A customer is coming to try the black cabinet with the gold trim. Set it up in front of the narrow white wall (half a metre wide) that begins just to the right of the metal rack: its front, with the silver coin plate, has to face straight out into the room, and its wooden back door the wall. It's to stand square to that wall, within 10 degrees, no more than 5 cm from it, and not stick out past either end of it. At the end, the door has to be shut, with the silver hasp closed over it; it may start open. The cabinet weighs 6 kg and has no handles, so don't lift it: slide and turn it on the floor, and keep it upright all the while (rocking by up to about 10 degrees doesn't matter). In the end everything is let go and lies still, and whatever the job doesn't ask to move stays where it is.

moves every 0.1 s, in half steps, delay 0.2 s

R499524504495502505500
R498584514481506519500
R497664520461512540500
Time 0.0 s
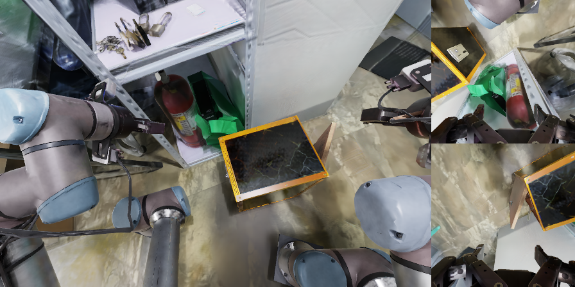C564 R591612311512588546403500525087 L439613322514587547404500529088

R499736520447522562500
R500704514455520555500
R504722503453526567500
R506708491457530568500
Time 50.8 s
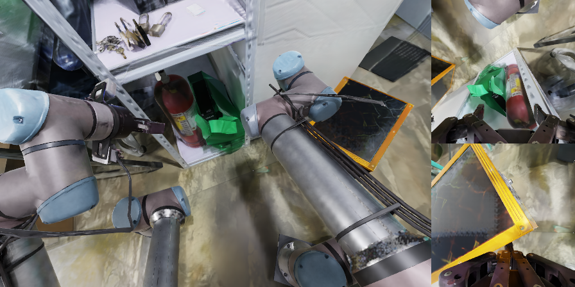C564 R568666345541591498412539472000 L439613322514587547404500529088

R517498448486506500500
R516498450486506500500
R518500450488506502500
R519500448488506502500
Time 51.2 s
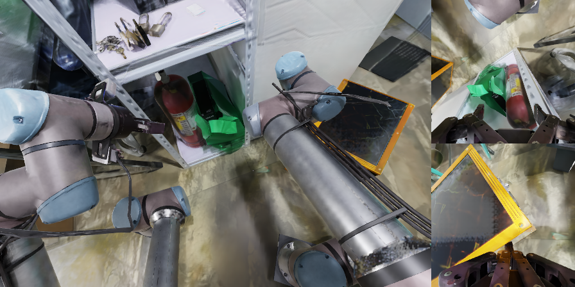C564 R569666340540591492411537472000 L439613322514587547404500529088

R520500449489506502500
R520500449489504502500
R520500449489504502500
R520500451489504502500
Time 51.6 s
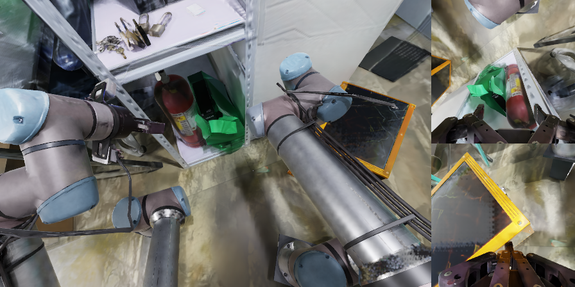C564 R571666334539591487410535473000 L439613322514587547404500529088

R522500451491504503500
R524500451493504505500
R524500451495504505500
R526500452495504505500
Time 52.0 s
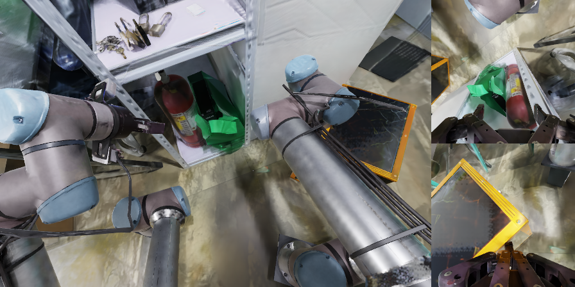C564 R573666328538591483409533473000 L439613322514587547404500529088

R526500452495504505500
R524500453495504505500
R522500463
R519500471
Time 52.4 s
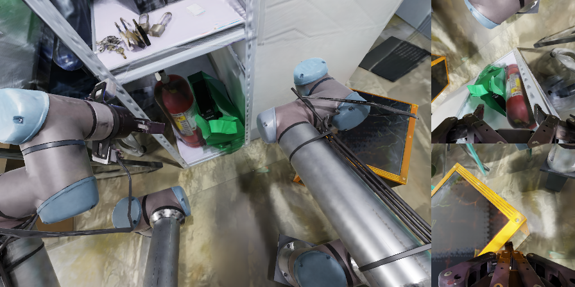C564 R576666323535592481408530474000 L439613322514587547404500529088

R515500480
R512500488
R501494496
R489488502
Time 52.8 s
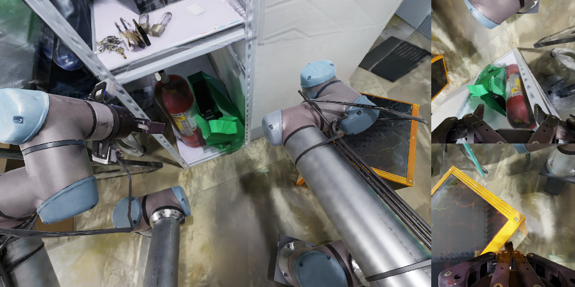C564 R578666320534592479407528474000 L439613322514587547404500529088

R479480507
R474478510
R474470510
R481464507
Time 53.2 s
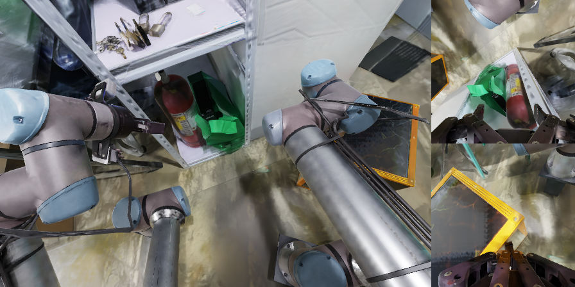C564 R577665320534592479407528474000 L439613322514587547404500529088

R487458506
R489454502
R491452503
R494450501
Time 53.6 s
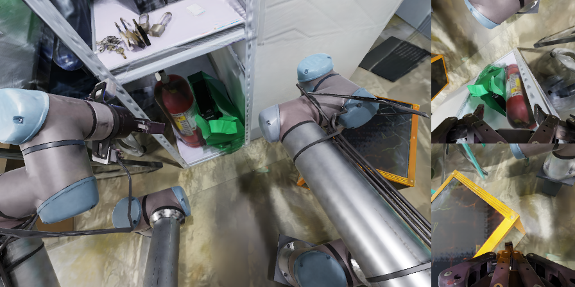C564 R575661321534592479408528474000 L439613322514587547404500529088

R494456501
R496468501
R498480502
R498488500
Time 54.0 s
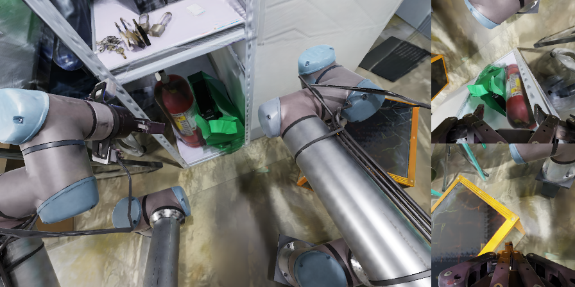C564 R574655321534592479408528474000 L439613322514587547404500529088

R498494500
R498496500
hold
hold
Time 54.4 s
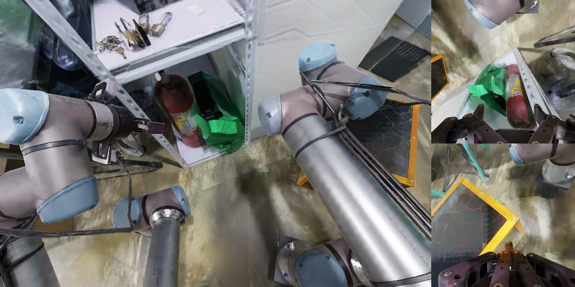C564 R574654321534592479408528474000 L439613322514587547404500529088

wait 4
R502500500
R506498503502508500500
R511496508502518500500
R520492513504532499500
R529490521504546499500
R538486526504560499500
R547484532505574497500
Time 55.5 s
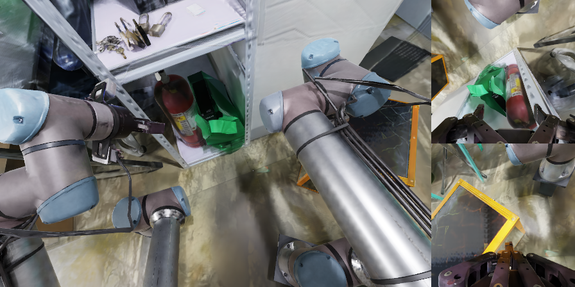C564 R575653322532592478406528481000 L439613322514587547404500529088

R557482538505586497500
R568482541505596495500
R580482545503606492500
R592484547504616490500
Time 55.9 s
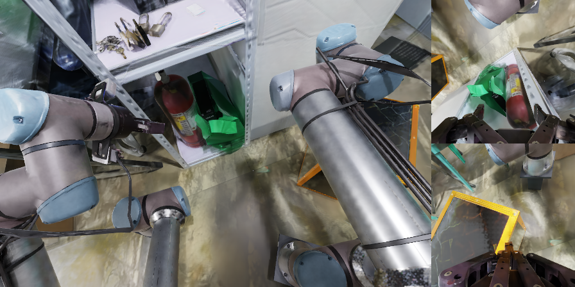C564 R580650325526592471405529509000 L439613322514587547404500529088

R602486547502622490500
R614490547498630488500
R624492545496634487500
R637496541492638487500
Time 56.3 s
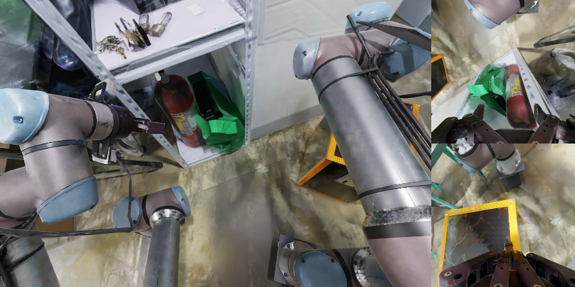C564 R590648331514592464420532551000 L439613322514587547404500529088

R646500534490640486500
R656504527486640486500
R661508520484640485500
R664512510480638487500
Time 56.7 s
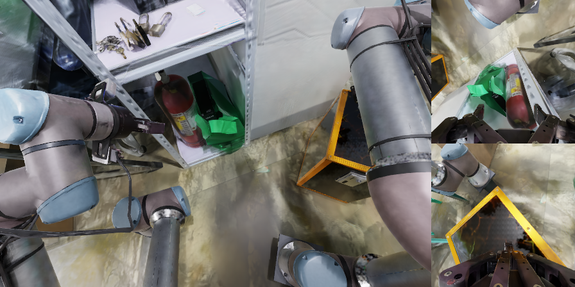C564 R606647336496591459462537585000 L439613322514587547404500529088

R668516503478634486500
R667520493476630488500
R664522486475624490500
R658524477475618492500
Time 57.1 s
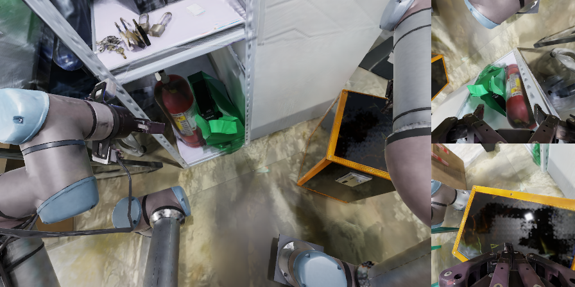C564 R625648338478589460516544589000 L439613322514587547404500529088

R650526472475610494500
R639526468474602496500
R625526466476592498500
R611524465478580498500
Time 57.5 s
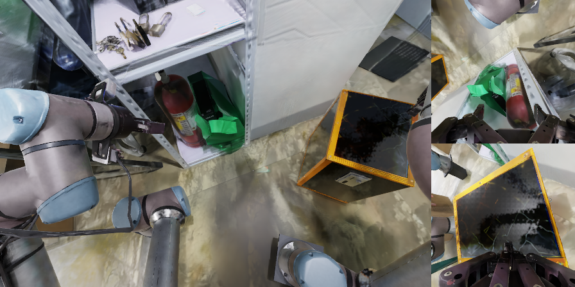C564 R644650336463586467557550565000 L439613322514587547404500529088

R594522469480568501500
R576518472484554501500
R554514478488538500500
R535510485492524501500
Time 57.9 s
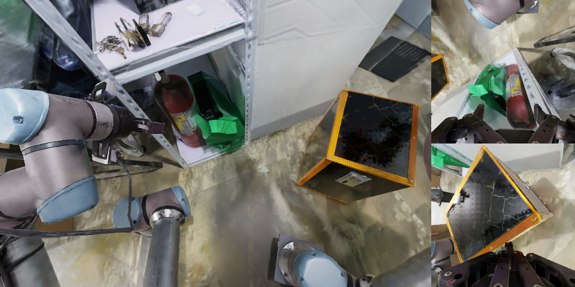C564 R658652332453584474576554536000 L439613322514587547404500529088

R520508491496514501500
R511506496498506500500
R507506497
R504506499
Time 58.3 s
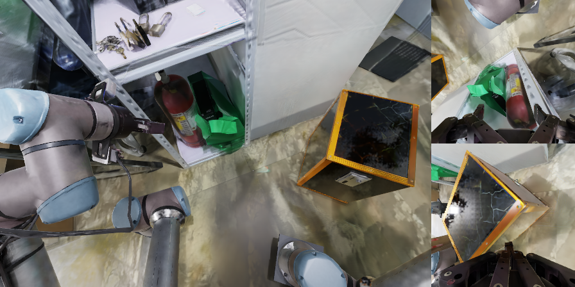C564 R663653330450583477580555525000 L439613322514587547404500529088

R504506501
R502504500
hold
hold
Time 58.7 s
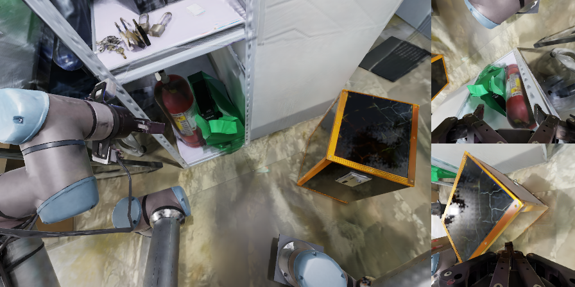C564 R663654330449583477580555524000 L439613322514587547404500529088

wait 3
R494510499
R492522497
R488532496
R485536495
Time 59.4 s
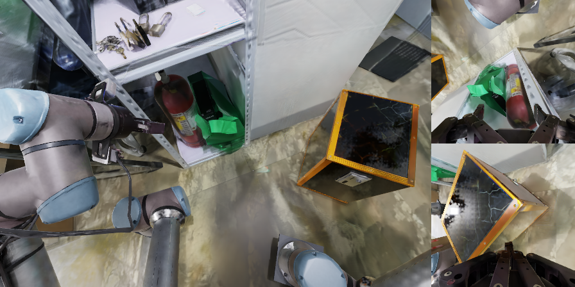C564 R663655330449583477580555524000 L439613322514587547404500529088

R485540495
R482540499
R479540503
R479536507
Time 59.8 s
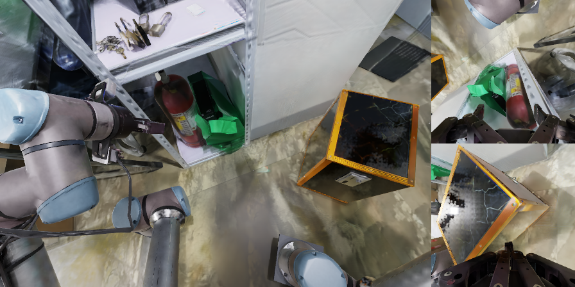C564 R662659329449583476580555524000 L439613322514587547404500529088

R476530508
R474524510
R478514509
R480506509
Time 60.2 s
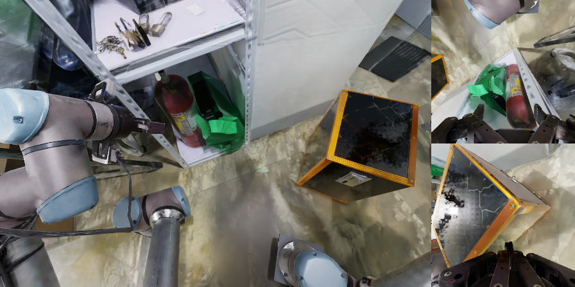C564 R660664330449583476580555524000 L439613322514587547404500529088

R483502507
R485498506
R487496506
R489496506
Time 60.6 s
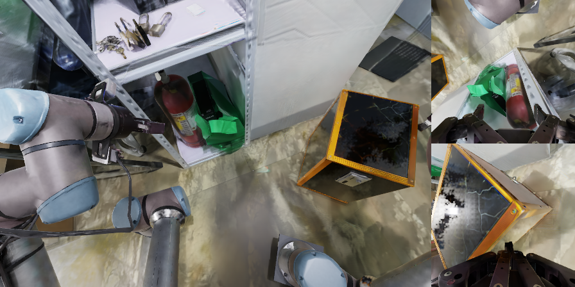C564 R657666331449583476580555524000 L439613322514587547404500529088

R491496509
R491496509
R492496511
R492496511
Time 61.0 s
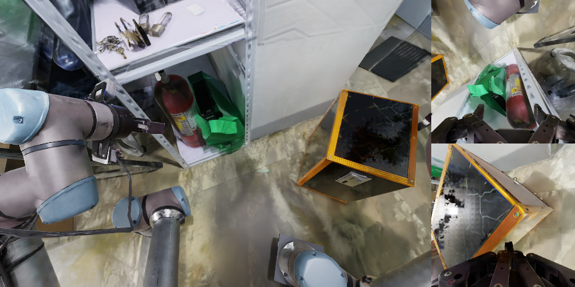C564 R656666332449583476580555524000 L439613322514587547404500529088

R492496513502500498500
R492496515
R491496517504498499500
R487496520506498499500
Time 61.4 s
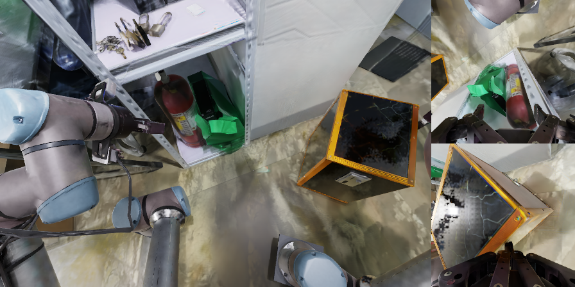C564 R655666333450583476580555524000 L439613322514587547404500529088

R482496525507498497500
R479496529507498497500
R474496534509496497500
R472494538509496497500
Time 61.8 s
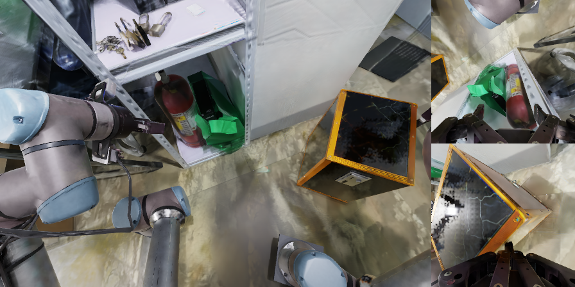C564 R655666335451584477580554525000 L439613322514587547404500529088

R469494540509496497500
R469494542509496497500
R467496543509496495500
R469496542509496495500
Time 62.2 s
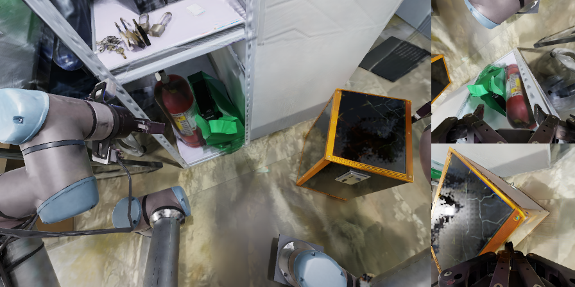C564 R652666339452585479581552528000 L439613322514587547404500529088

R467496541511496498500
R465496541511494498500
R465496541511494498500
R463496541511494498500
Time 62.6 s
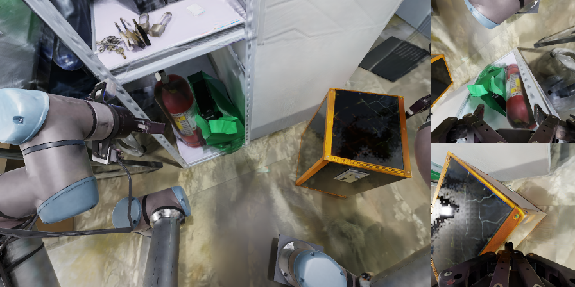C564 R649666343454587481581549532000 L439613322514587547404500529088

R463494541509494497500
R463494539509496497500
R463494539509496497500
R461496538509496497500
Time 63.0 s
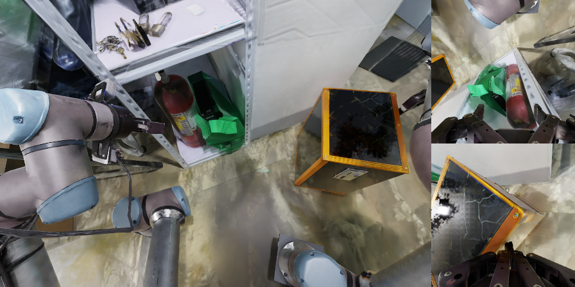C564 R645666348456588484581547535000 L439613322514587547404500529088

R459496538509494497500
R459496538508494499500
R459496538508494499500
R460496536508494499500
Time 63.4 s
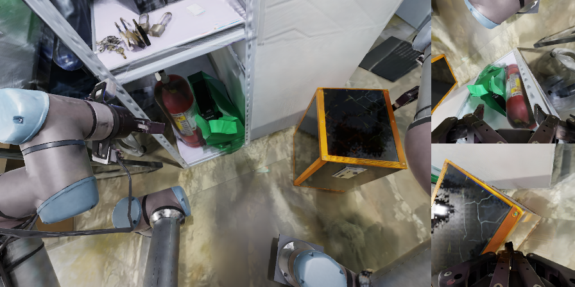C564 R641666352457589486581545539000 L439613322514587547404500529088

R460494534510494500500
R458494534510494500500
R456494533510494500500
R456494533508494499500
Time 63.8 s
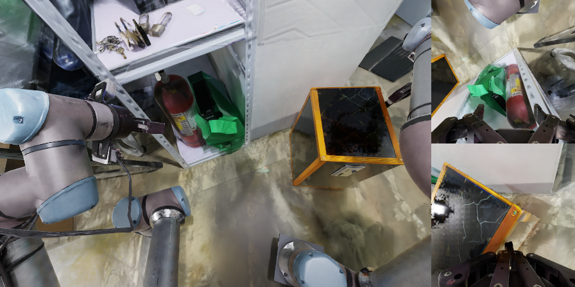C564 R637667357458590487580543542000 L439613322514587547404500529088

R456496533508494499500
R456496531508494499500
R456496531508494499500
R455496529508494499500
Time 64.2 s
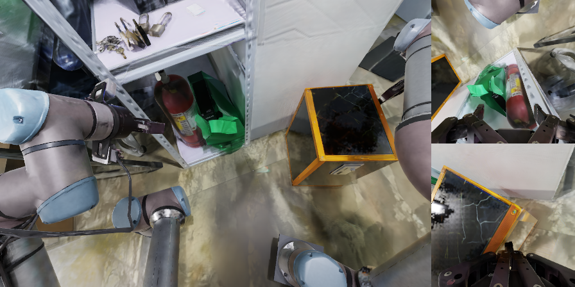C564 R633666360459591490579541546000 L439613322514587547404500529088

R453496529508494499500
R453494529508494501500
R453496529510494502500
R455494529508494501500
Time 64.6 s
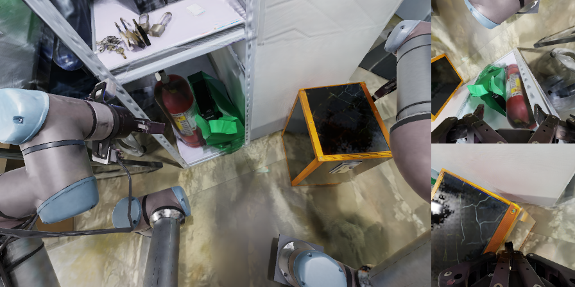C564 R628667364460591491578539549000 L439613322514587547404500529088

R453494527510494502500
R453494527508494501500
R451496525508494501500
R449496524508492501500
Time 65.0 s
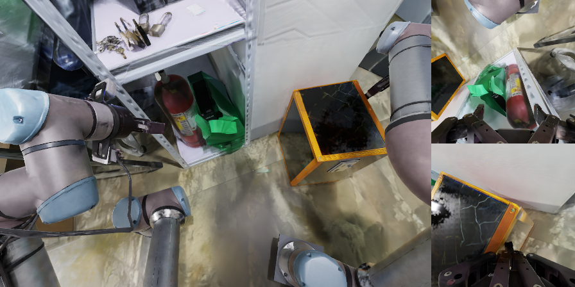C564 R623667367460591494577537552000 L439613322514587547404500529088

R449496524508492501500
R452496523508492501500
R452494523510492502500
R450494522510492502500
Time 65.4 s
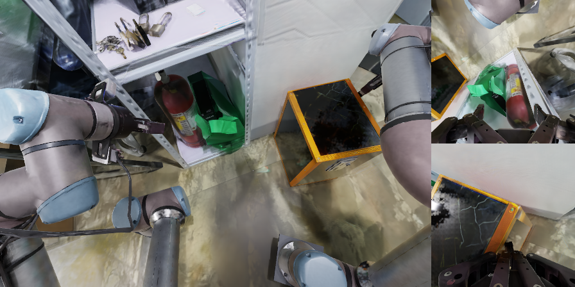C564 R618667370460591495575536555000 L439613322514587547404500529088

R450494520510494502500
R448494520508494501500
R448496520508494503500
R450496518508494503500
